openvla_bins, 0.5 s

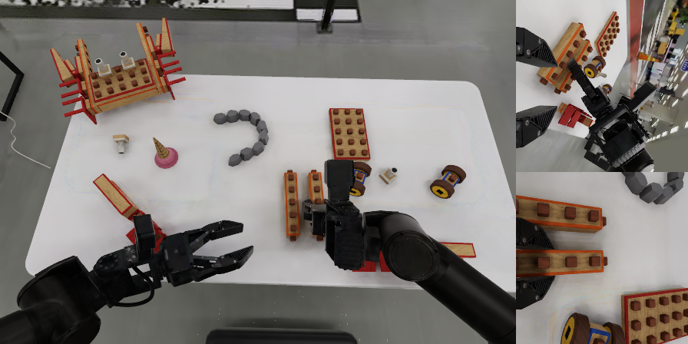R 146 80 748, -1 -12 99, 100 -1 1, 31. L -28 137 616, 92 -20 34, 38 66 -65, 51. Camera 740, 0 -39 -92

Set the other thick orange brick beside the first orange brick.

128 128 128 128 129 128 112 128 128 128 128 128 128 127
